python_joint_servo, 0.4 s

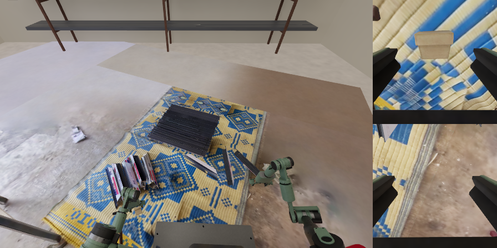R joints 132 -69 -85 -93 27 129 16, 476 -411 271, 10 -5 -99, -2 -100 5, 75. L joints 78 93 -95 -94 -7 105 -36, 344 487 65, 0 -1 -100, 41 -91 1, 75. Camera -43 76 1418, 70 3 -72, 4 -100 -1
right.servo_j([2.295, -1.205, -1.478, -1.624, 0.465, 2.249, 0.285])
right.gripper.move(0.075)
left.servo_j([1.354, 1.624, -1.663, -1.649, -0.121, 1.825, -0.627])
left.gripper.move(0.075)

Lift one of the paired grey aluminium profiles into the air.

right.servo_j([2.389, -1.251, -1.822, -1.403, 0.449, 1.873, 0.477])
